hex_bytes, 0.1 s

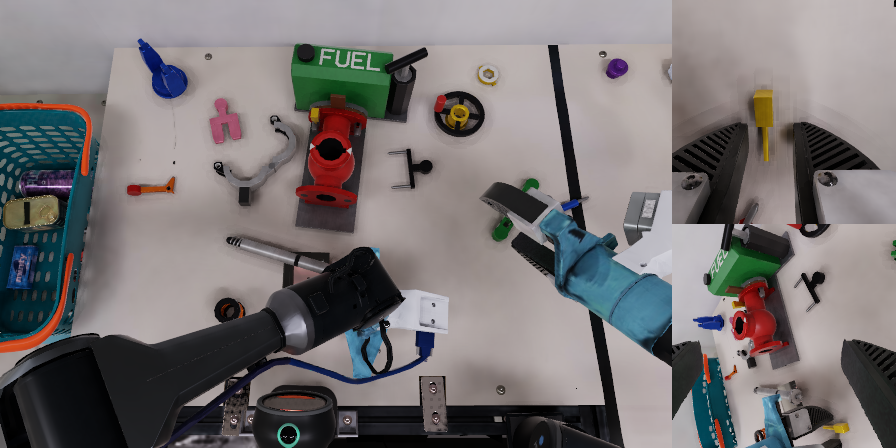R 194 513 154, -45 58 68, 56 77 -30, 93. L 40 695 61, 8 100 -3, -10 -2 -100, 30. Camera 709, -1 96 28, 100 1 0

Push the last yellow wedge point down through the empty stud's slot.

80080080080080080001D80C8107FD7EA8057FABA7
